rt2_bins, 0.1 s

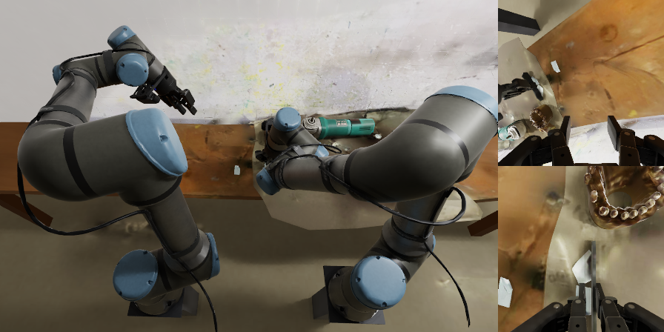R 461 -47 21, 16 11 -98, 14 -99 -9, 15. L 550 247 204, -6 -42 -90, 38 83 -41, 51. Camera -134 1 953, 52 3 -85, 3 -100 -1

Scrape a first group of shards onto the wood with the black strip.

0 127 133 128 128 128 126 197 128 128 128 128 128 128 108
